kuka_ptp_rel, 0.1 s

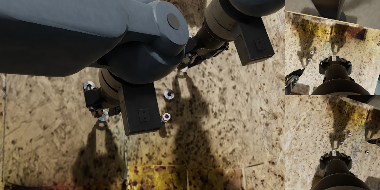R joints -137 -66 79 95 -16 32 -45, 438 -90 24, 0 0 -100, -23 97 1, 20. L joints 141 58 -86 -114 7 -1 61, 337 85 28, 0 0 -100, -12 99 0, 21. Camera 148 199 700, 31 -26 -91, -9 -97 25

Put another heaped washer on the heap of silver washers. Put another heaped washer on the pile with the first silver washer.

R: GRIP(8.6)
L: PTP_REL {A1 -0.02, A2 -0.03, A3 -0.02, A4 0.32, A5 0.00, A6 -0.18, A7 -0.03}
L: GRIP(8.9)
